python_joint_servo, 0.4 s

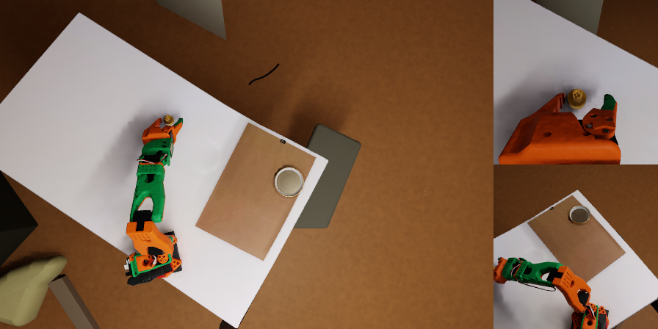R joints -79 27 7 11 -87, 66 322 33, 13 69 -71, 98 -18 0, 45. Camera 224 114 883, 2 7 -100, 97 -23 0
arm.servo_j([-1.386, 0.473, 0.130, 0.187, -1.523])
arm.gripper.move(0.045)

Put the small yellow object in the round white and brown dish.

arm.servo_j([-1.378, 0.565, 0.125, 0.090, -1.523])
arm.gripper.move(0.033)
